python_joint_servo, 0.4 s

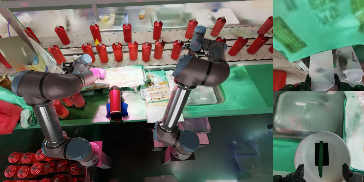R joints 63 -58 78 -102 -94 -31, 639 -500 112, -15 -1 -99, -9 100 1, 78. L joints 79 -64 107 -133 -39 -86, 626 536 108, 15 77 -62, -97 23 5, 46. Camera -171 -8 1072, 52 -2 -86, -6 -100 -1
right.servo_j([1.107, -1.013, 1.365, -1.785, -1.643, -0.536])
right.gripper.move(0.078)
left.servo_j([1.381, -1.114, 1.874, -2.327, -0.679, -1.496])
left.gripper.move(0.046)

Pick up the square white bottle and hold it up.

right.servo_j([1.110, -1.020, 1.368, -1.789, -1.650, -0.533])
left.servo_j([1.365, -1.152, 1.858, -2.265, -0.675, -1.514])
left.gripper.move(0.006)
